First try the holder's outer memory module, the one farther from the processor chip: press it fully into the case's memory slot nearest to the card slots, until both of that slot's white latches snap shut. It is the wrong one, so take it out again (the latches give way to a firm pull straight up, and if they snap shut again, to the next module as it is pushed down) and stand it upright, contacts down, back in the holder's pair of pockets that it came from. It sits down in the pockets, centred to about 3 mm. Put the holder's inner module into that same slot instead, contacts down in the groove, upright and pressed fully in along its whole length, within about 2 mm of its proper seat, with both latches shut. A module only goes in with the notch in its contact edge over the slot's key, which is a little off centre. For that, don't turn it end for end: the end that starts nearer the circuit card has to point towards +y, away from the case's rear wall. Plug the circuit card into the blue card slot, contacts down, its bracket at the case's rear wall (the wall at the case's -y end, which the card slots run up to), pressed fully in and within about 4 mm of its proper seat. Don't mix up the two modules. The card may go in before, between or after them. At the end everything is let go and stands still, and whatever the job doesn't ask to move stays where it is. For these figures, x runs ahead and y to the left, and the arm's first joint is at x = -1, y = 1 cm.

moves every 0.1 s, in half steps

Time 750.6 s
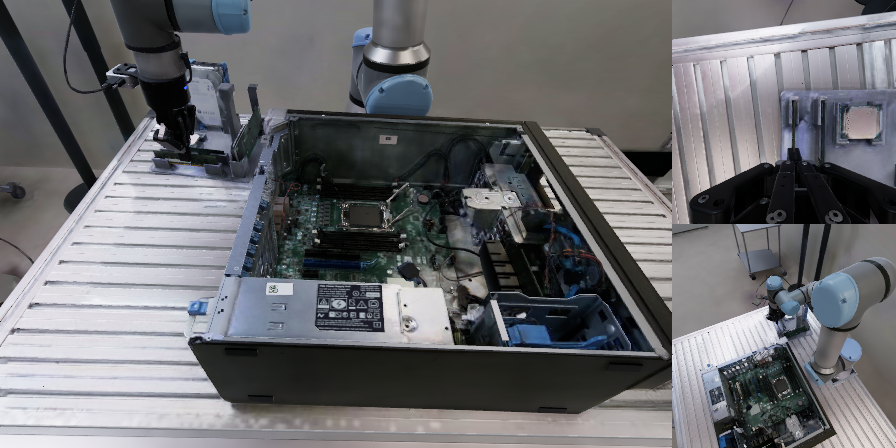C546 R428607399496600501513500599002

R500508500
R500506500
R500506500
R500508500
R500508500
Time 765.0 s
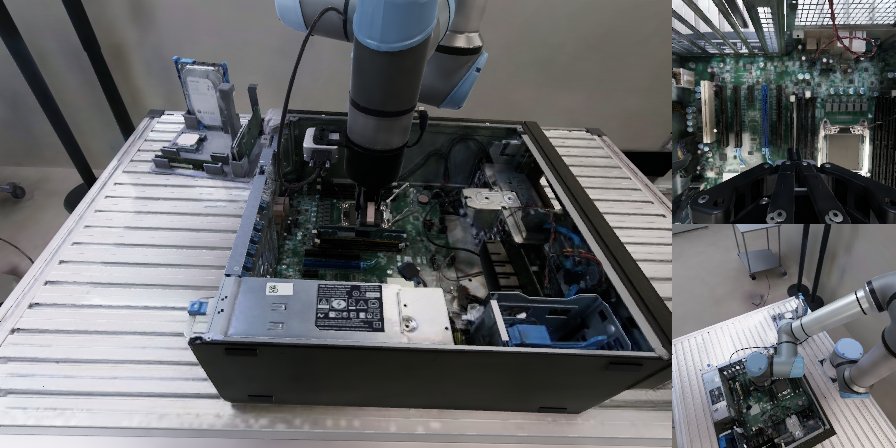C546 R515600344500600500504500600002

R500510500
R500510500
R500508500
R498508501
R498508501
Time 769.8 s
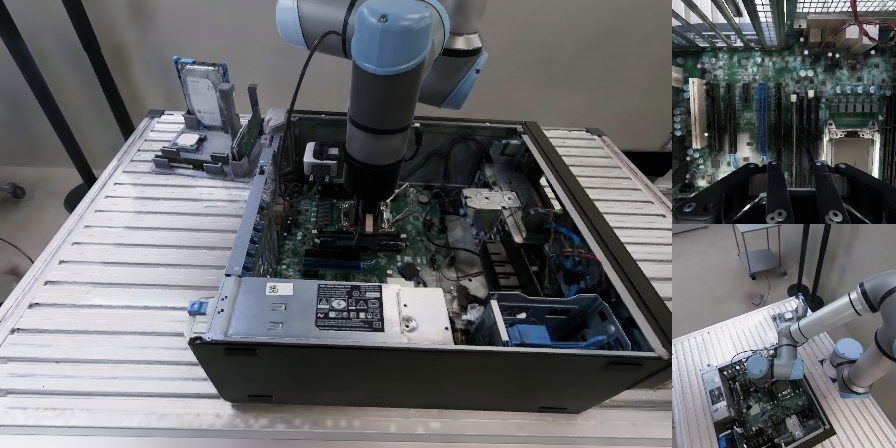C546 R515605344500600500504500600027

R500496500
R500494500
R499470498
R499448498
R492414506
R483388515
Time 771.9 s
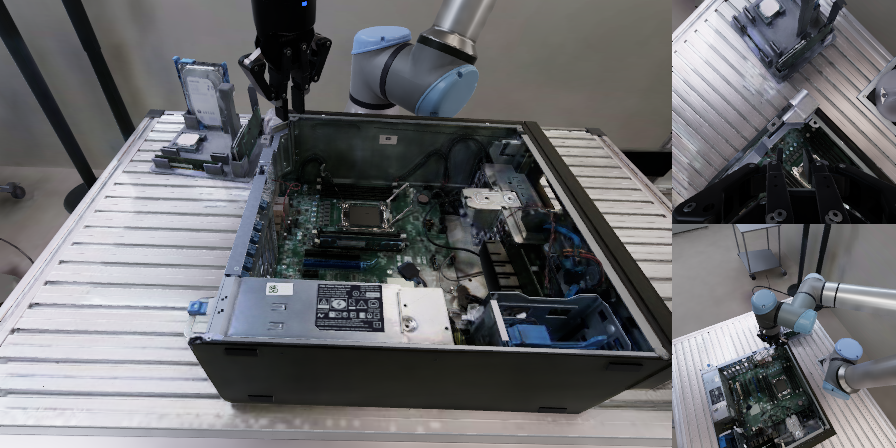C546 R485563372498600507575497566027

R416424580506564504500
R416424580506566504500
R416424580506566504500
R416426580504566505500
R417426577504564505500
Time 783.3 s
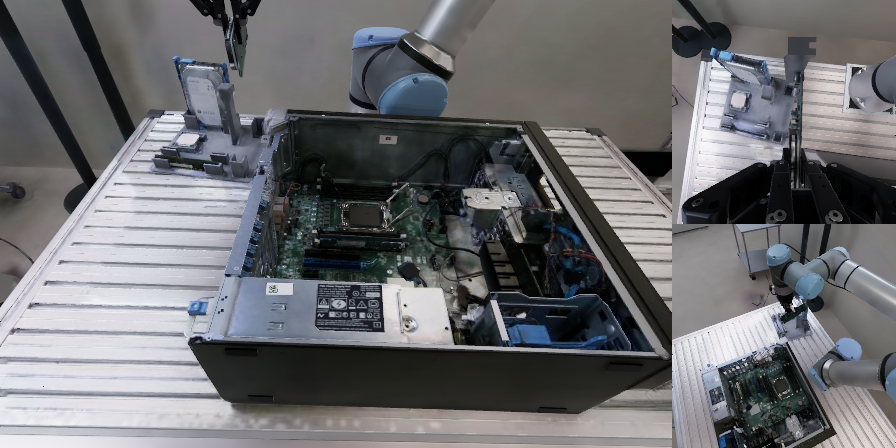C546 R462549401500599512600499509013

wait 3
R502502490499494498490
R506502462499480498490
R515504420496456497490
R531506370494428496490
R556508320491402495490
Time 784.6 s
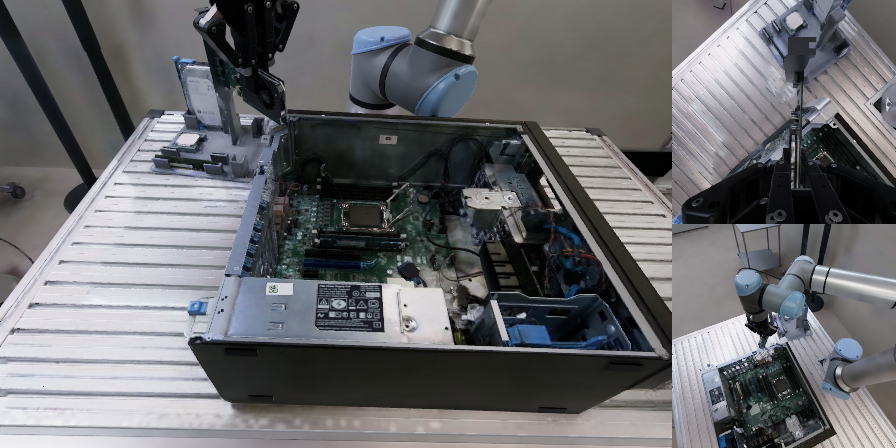C546 R479551361498600505564498577013

R640518353493408495490
R663520354493404495490
R671520370493408495490
R668520384493414495490
R643518410496428495490
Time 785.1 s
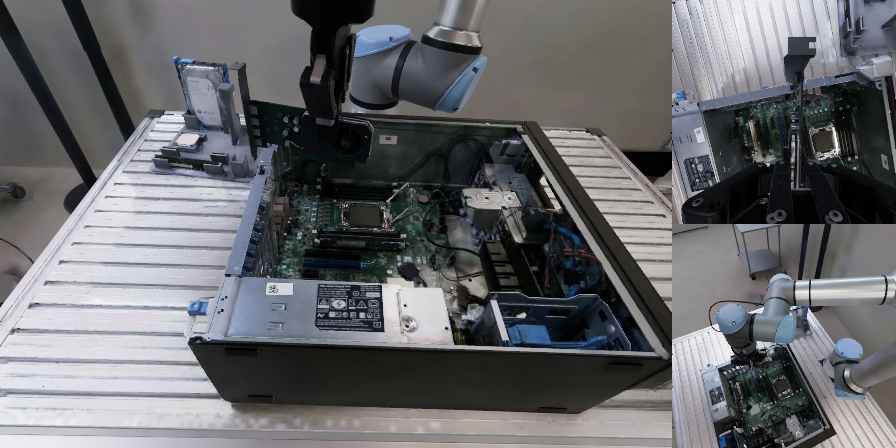C546 R503554339500600500520500598013

R602512440496450497490
R561508466499470498490
R533506482499484498490
R516504492500494500490
R507502497
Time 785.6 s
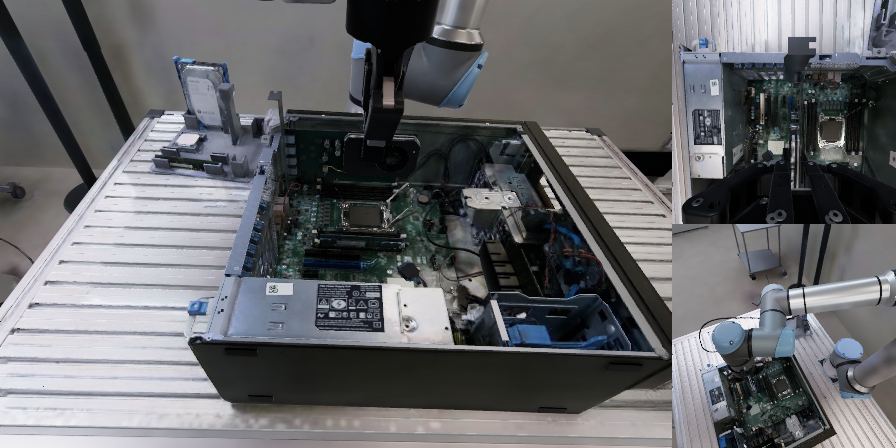C546 R513555333501600499503501600013

hold
hold
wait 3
R494518496
R487560491
R476618487
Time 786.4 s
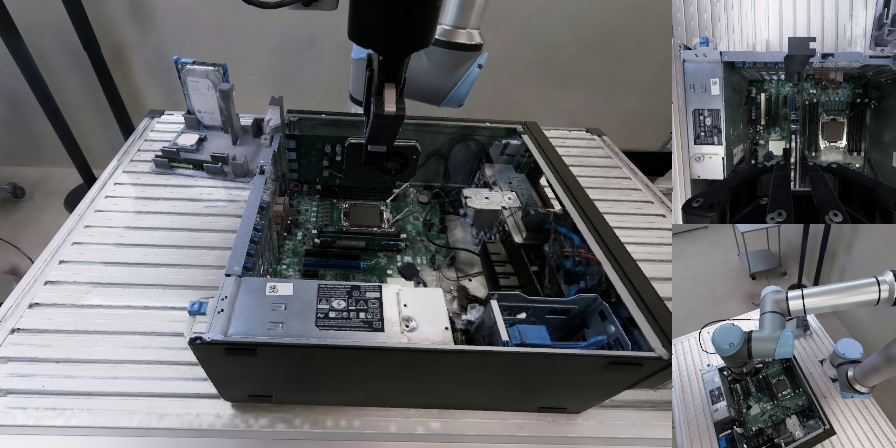C546 R513558332501600499503501600013

R469674490
R469708499
R474710510
R482676518
R490622516
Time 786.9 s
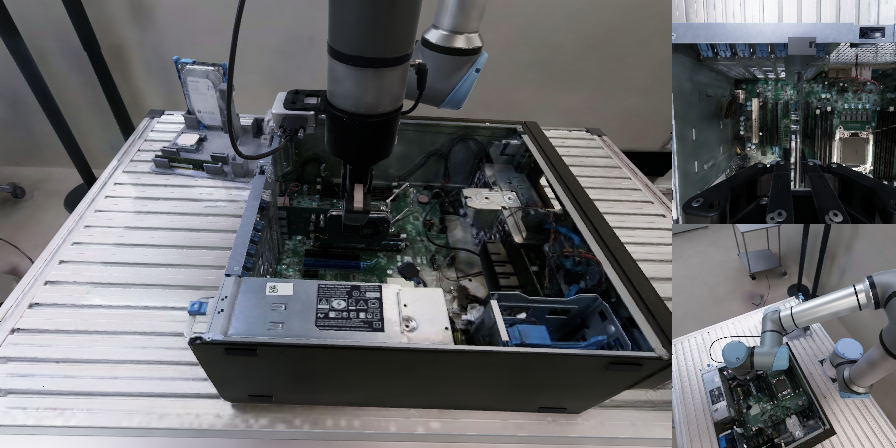C546 R509585332501600499503501600013

R495574513
R497538508
R500518504
R500510504
R499504503
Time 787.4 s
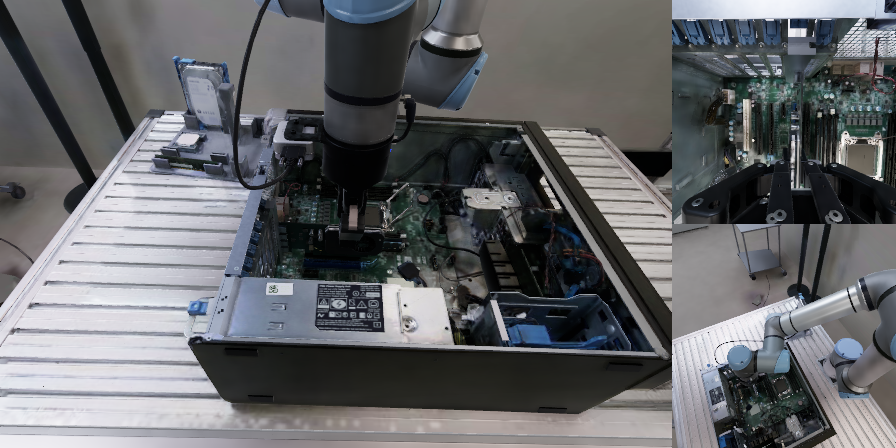C546 R508592333501600499503501600013

hold
hold
hold
hold
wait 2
R501496497
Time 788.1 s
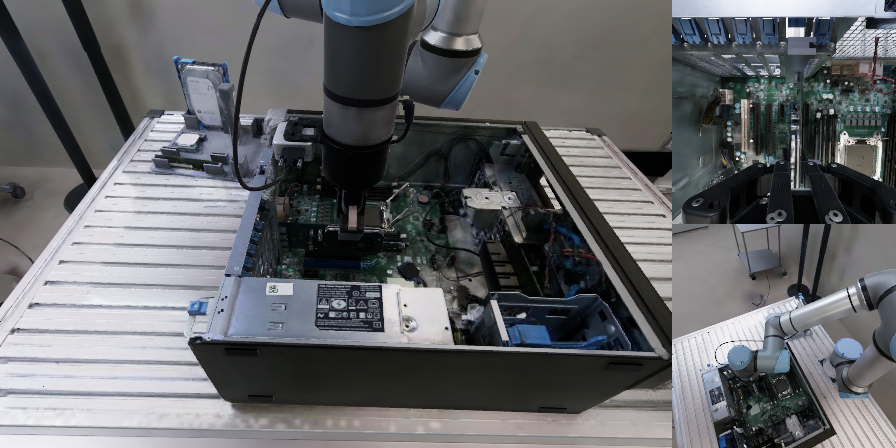C546 R508592334501600500503500600013

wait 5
R497502499
R494504501
R489504501
R485506501
R483506501
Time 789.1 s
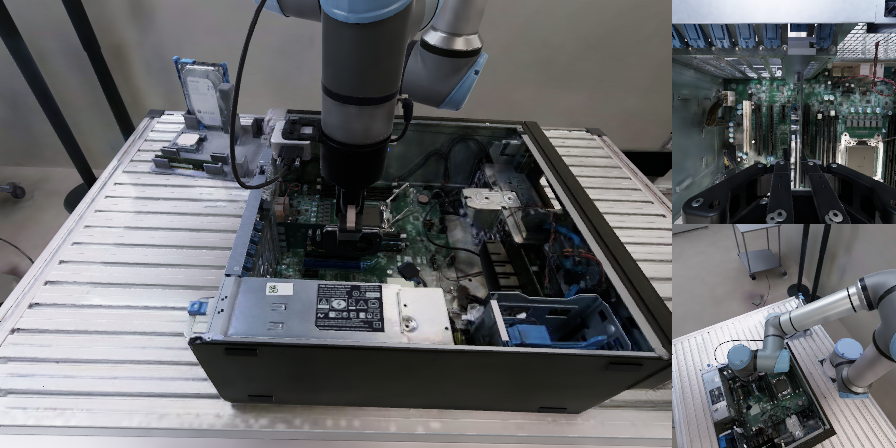C546 R508592333501600499503501600013

R483508501
R486508502
R489508501
R492510502
R496512502
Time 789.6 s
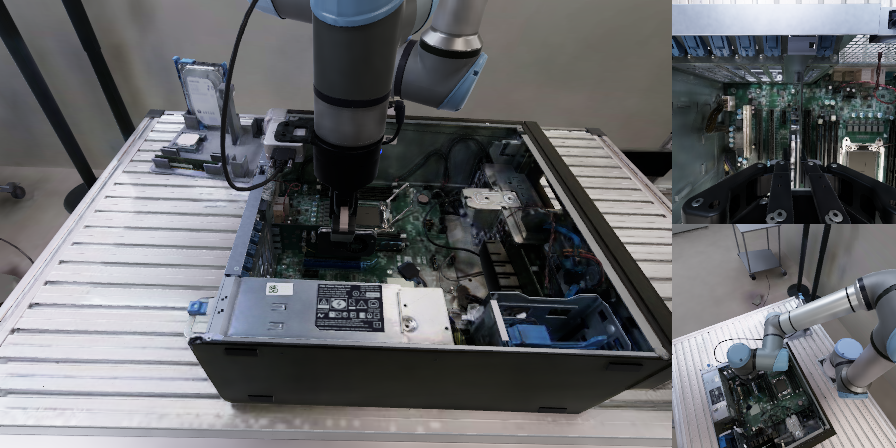C546 R506592333501600499503501600013

R497512504
R499514503
R499514503
R499514503
R499514503
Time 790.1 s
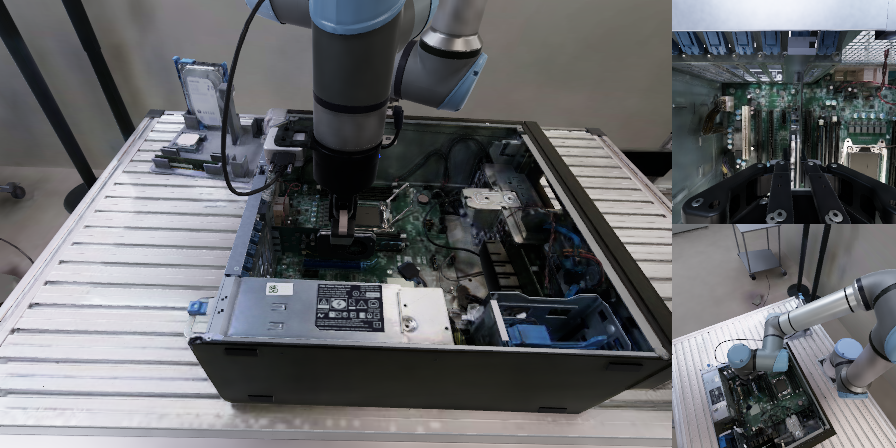C546 R506594333501600499503501600013

R499512503
R499512503
R499512503
R499512503
R499512503
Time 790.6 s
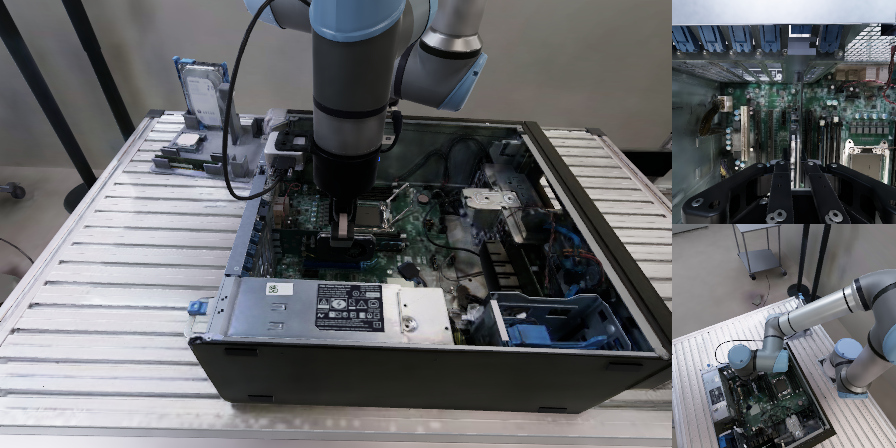C546 R506595333501600499503501600013

R499510503
R499510503
R499510503
R499510503
R499510503
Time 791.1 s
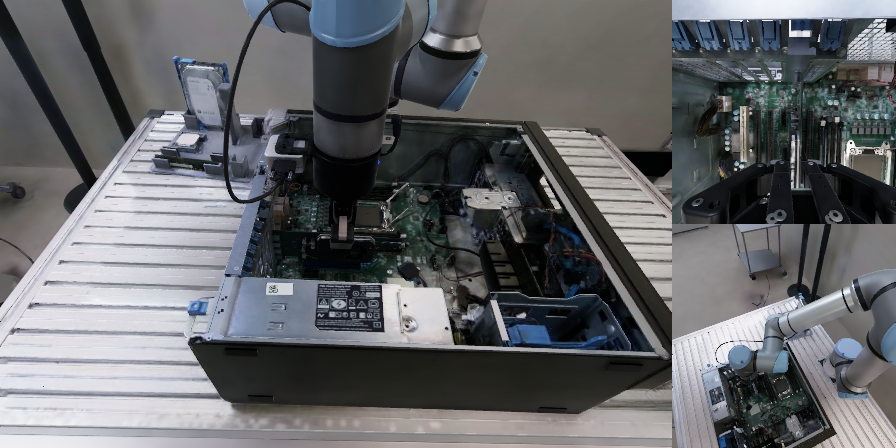C546 R506596333501600499503501600013

R499510503
R499508503
R499510503
R499510503
R499508503
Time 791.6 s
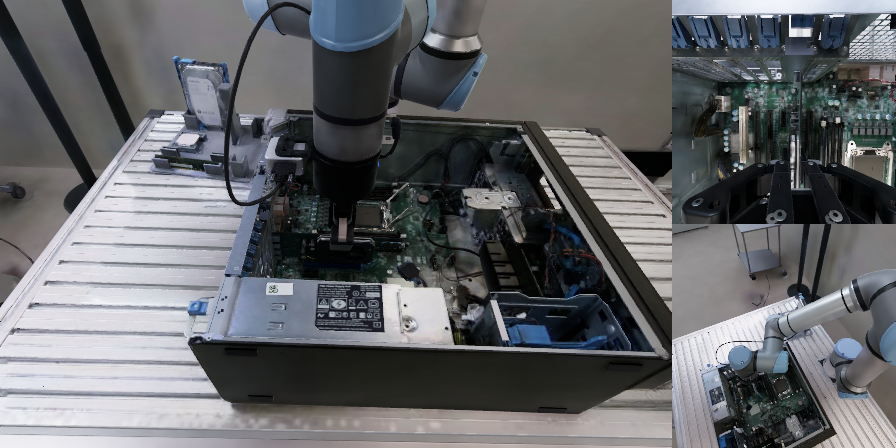C546 R506597333501600499503501600013

R499508503
R499508503
R499508503
R499508503
R499506503
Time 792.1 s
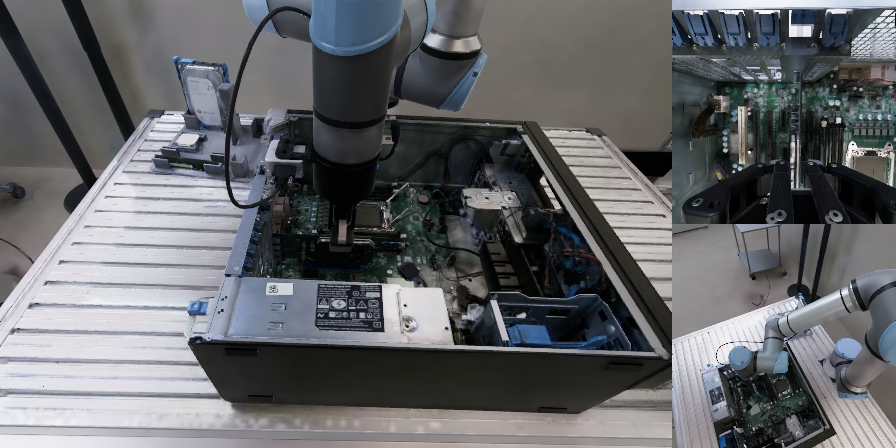C546 R506598333501600499503501600013

R499506503
R499506503
R499504503
R499504503
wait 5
R501502502
R501504502
hold
hold
R500500500
hold
R500498500
R500496500
hold
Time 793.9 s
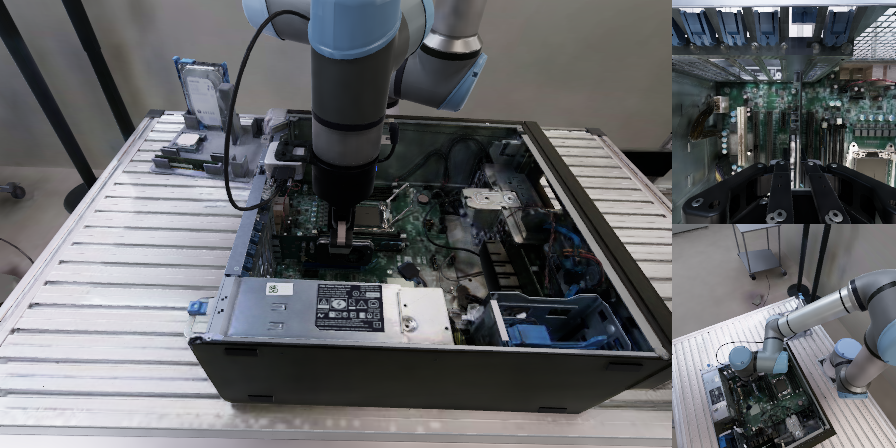C546 R505598333501600499503501600013

R500496500500500500517
R500496500500500500517
R500496500498500501517
R500496500498500501517
R500496500498500501512
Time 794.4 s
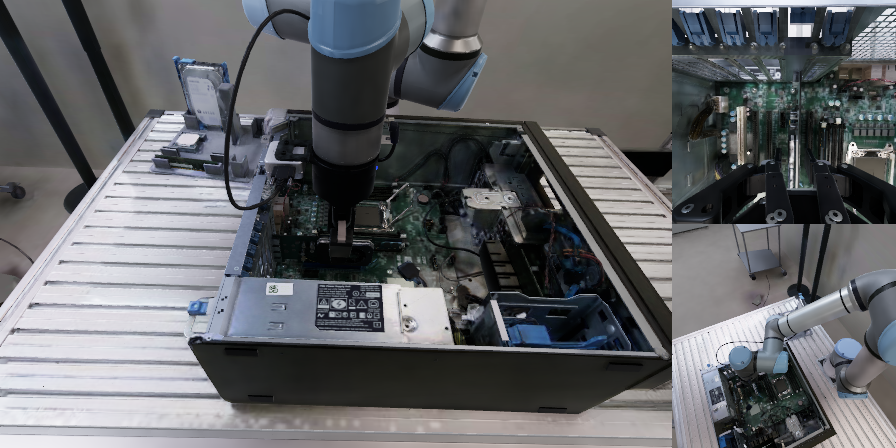C546 R506598333501600499503501600030

R500496500
R500494500
R500494500
R500482500
R500470500
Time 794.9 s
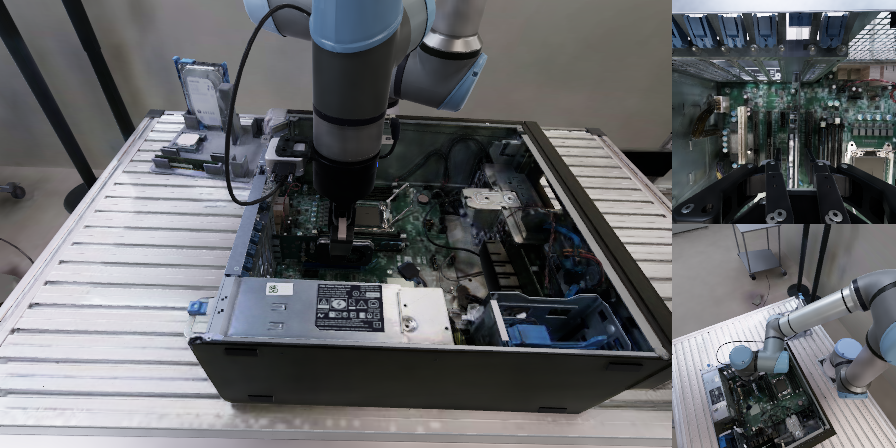C546 R506597333500600499503501600030

R504444498
R507422497
R536398496
R563380497
R591368496
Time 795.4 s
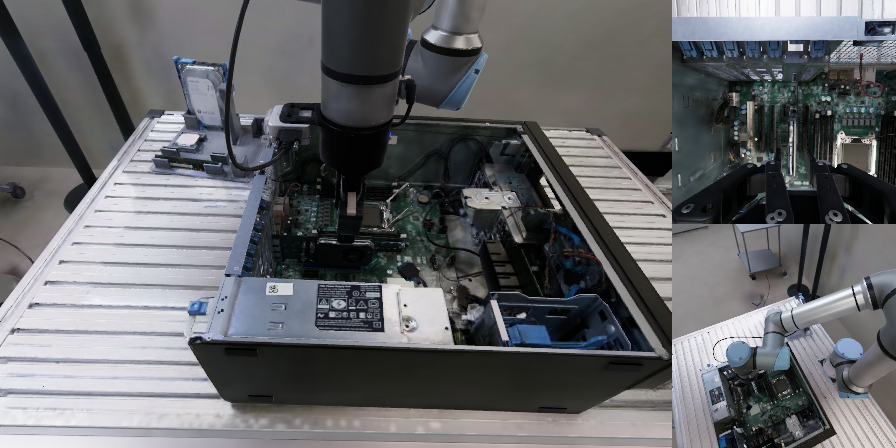C546 R509585333500600499503501600030

R609364497
R612372498
R609380497
R581414499
R555442498
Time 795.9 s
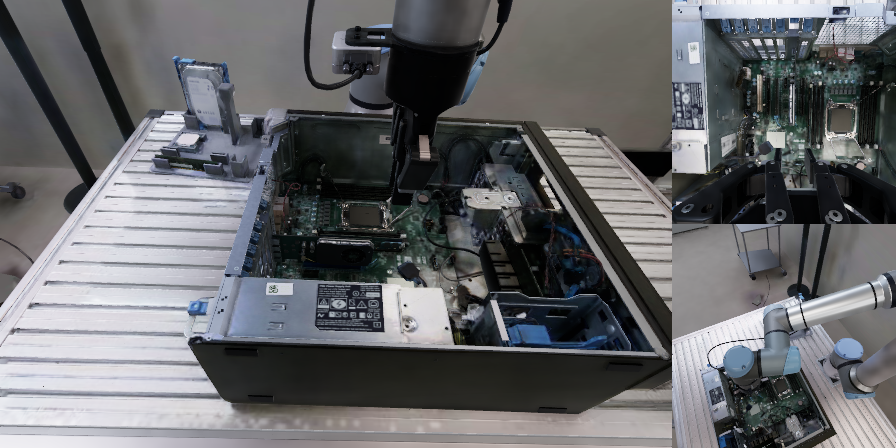C546 R524567332501600498503501600030

R530468499
R515484499
R506492499
R502496499
hold
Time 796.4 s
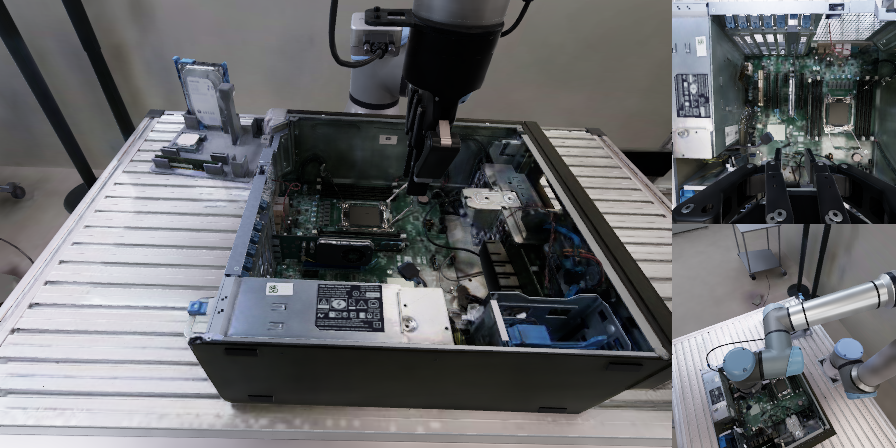C546 R527564332501600499503501600030

hold
hold
hold
hold
hold
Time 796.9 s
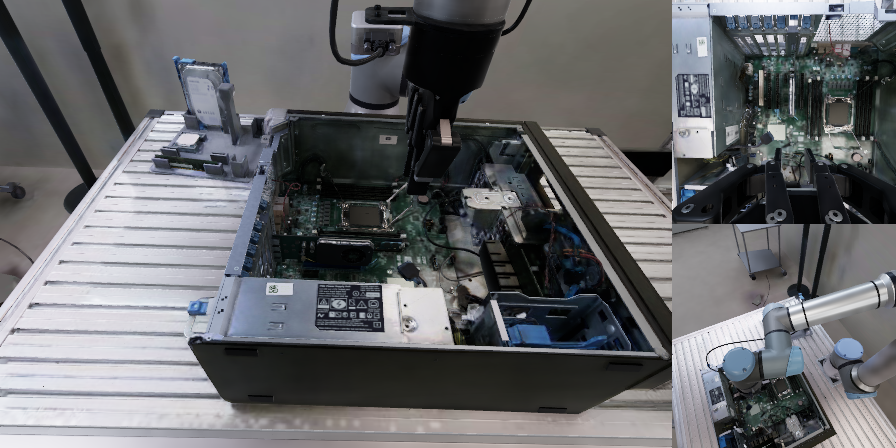C546 R527564332500600499503501600030

hold
hold
hold
hold
hold
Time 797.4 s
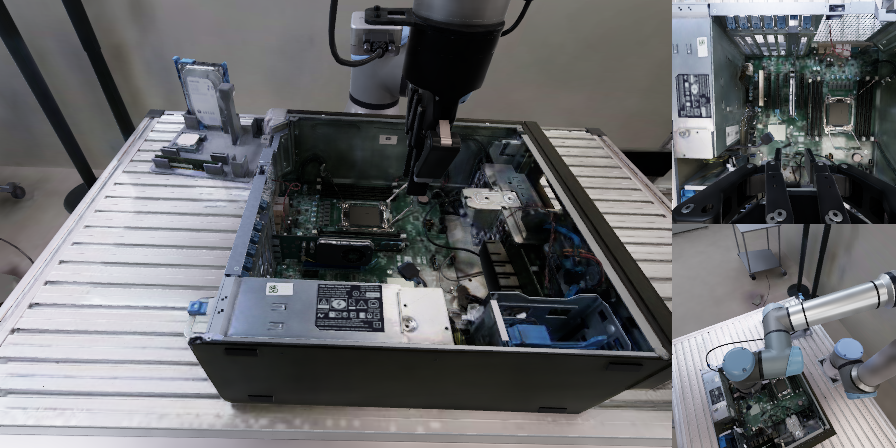C546 R527564332500600499503501600030

hold
hold
hold
hold
hold
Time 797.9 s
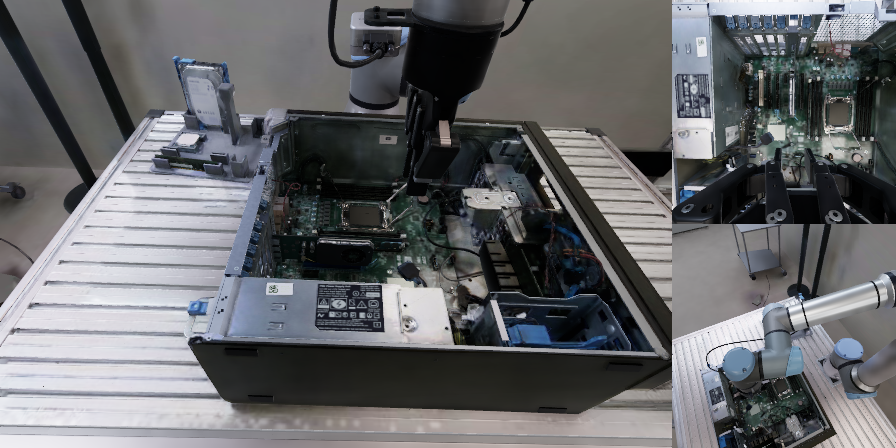C546 R527564332500600499503501600030

done
